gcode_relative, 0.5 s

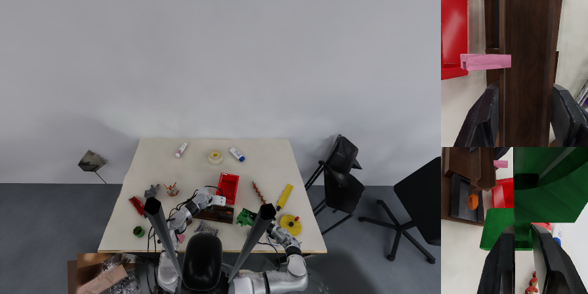R 293 -187 154, 61 75 -27, 62 -23 75, 12. L 349 7 79, -2 -24 -97, -100 8 0, 37. Camera -49 -47 1061, 65 3 -76, 6 -100 1

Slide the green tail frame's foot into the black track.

T1 G91 G1 X2.1 Y11.0 Z-15.5 A14.5 B8.1 C-10.3 S0.0
T2 G91 G1 X0.0 Y0.0 Z0.0 A0.0 B0.0 C0.0 S0.0
